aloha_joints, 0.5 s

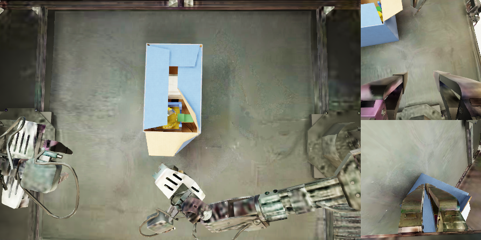R joints 20 19 6 -46 50 -5, -60 42 114, 39 51 -77, 49 59 64, 0. L joints -12 -43 36 1 69 -2, -45 238 258, -8 -46 -88, -98 18 -1, 39. Camera -11 -10 848, 10 1 -99, 1 -100 -1
[-0.211, -0.753, 0.620, 0.009, 1.196, -0.030, 0.75, 0.343, 0.338, 0.106, -0.797, 0.867, -0.086, 0.00]

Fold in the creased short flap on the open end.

[-0.211, -0.744, 0.613, 0.016, 1.192, -0.035, 0.76, 0.304, 0.341, 0.135, -0.816, 0.832, -0.100, 0.00]
